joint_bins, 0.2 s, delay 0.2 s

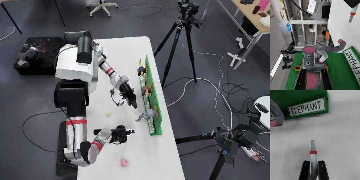R joints -9 -71 61 -113 48 28 38, 223 -244 92, 60 32 -73, 7 -93 -35, 13. L joints -28 22 -45 -76 155 32 -40, 312 -84 197, 36 -93 -1, -2 0 -100, 22. Camera 231 -695 1285, 7 57 -82, 99 -13 0

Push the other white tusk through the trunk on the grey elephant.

173 173 39 143 165 42 145 0 128 128 128 128 128 128 128 65
